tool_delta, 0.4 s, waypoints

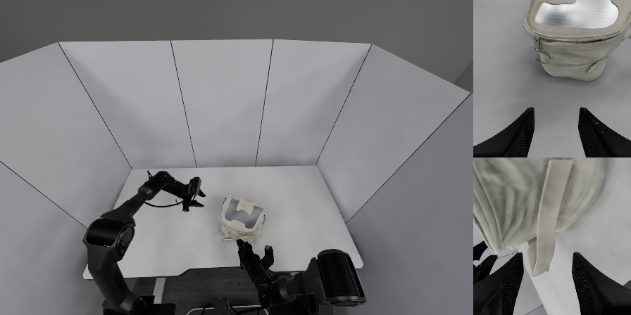R 27 800 273, -38 49 78, 12 87 -49, 46. L -148 743 455, 62 78 8, -8 17 -98, 42. Camera 904, 1 71 70, 100 -1 0

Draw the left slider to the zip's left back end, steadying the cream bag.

R504498504504508506499 L504497515496503503499
